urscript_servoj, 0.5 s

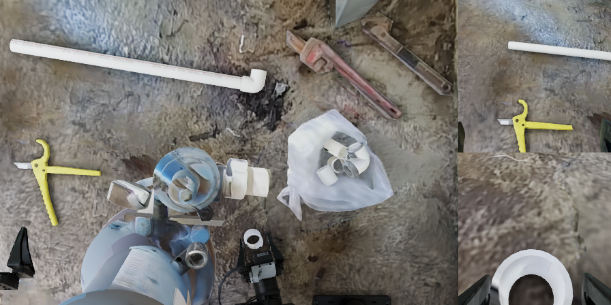R joints 80 94 24 14 51 47, 179 22 27, 83 20 -52, 26 -97 3, 65. L joints 65 92 95 -60 50 48, 273 511 306, 84 0 -55, 1 -100 2, 98. Camera 497 129 1060, -10 -4 -99, 2 -100 4
servoj([1.3916, 1.6477, 0.4251, 0.2391, 0.8900, 0.8234]) # right
rq_move(87) # right
servoj([1.1415, 1.6076, 1.6587, -1.0515, 0.8662, 0.8408]) # left
rq_move(0) # left

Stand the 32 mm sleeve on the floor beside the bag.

servoj([1.3992, 1.6117, 0.4484, 0.2167, 0.8892, 0.8364]) # right
rq_move(84) # right
